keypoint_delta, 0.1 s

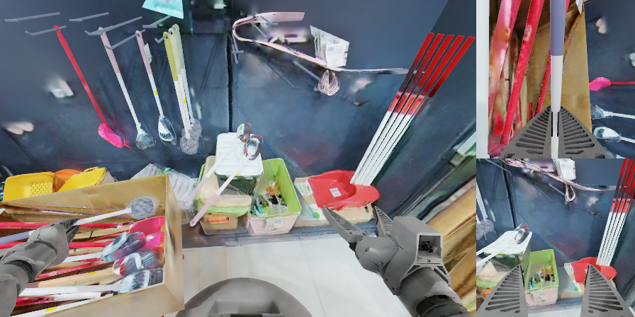R 296 435 287, 3 37 93, 100 -1 -3, 119. L -526 571 326, -30 56 78, -8 -83 56, 9. Base. Camera 825, 0 66 75, 100 0 0

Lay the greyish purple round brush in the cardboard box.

R500500500500500500500500500 L500506502501511491499495501 B500500500
